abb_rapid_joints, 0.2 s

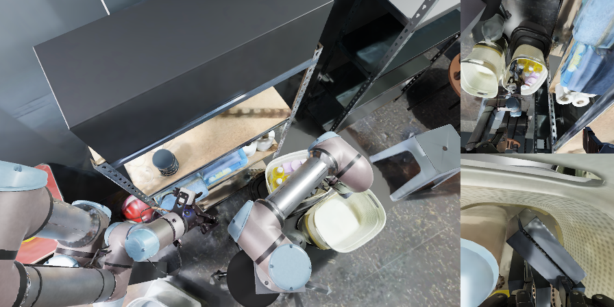R joints 40 12 62 -145 -94 -156, 425 -629 -571, -27 22 -94, -92 -33 19, 34. L joints -11 -83 160 -200 -56 -41, 209 -87 92, 47 -56 -69, 77 64 0, 88. Camera 14 -145 1057, 36 -2 -93, -5 -100 0
T_ROB_R: MoveAbsJ [40.5,12.5,62.5,-145.4,-93.9,-156.3], vmax, fine, tool0;
T_ROB_R: g_MoveTo 34.1;
T_ROB_L: MoveAbsJ [-11.4,-82.9,160.0,-199.6,-55.8,-40.6], vmax, fine, tool0;
T_ROB_L: g_MoveTo 87.6;

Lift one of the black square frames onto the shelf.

T_ROB_R: MoveAbsJ [40.9,12.2,64.1,-146.6,-93.8,-156.0], vmax, fine, tool0;
T_ROB_R: g_MoveTo 34.3;
T_ROB_L: g_MoveTo 87.4;
